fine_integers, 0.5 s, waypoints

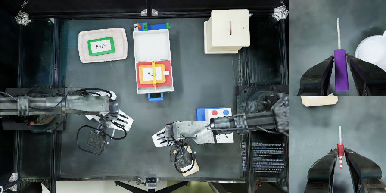R -110 -75 85, -20 2 -98, -32 94 8, 11. L -50 135 135, -29 4 -96, 39 92 -8, 20. Camera -9 5 871, 7 2 -100, -1 -100 -2
-10970,-7516,8506,4932,-29023,-767,1058,-5029,13460,13543,-5786,-27896,313,2025

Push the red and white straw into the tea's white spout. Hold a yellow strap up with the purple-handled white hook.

2764,-13778,10107,-9145,-28404,-993,0,9271,10778,20075,-1505,-34287,6758,0
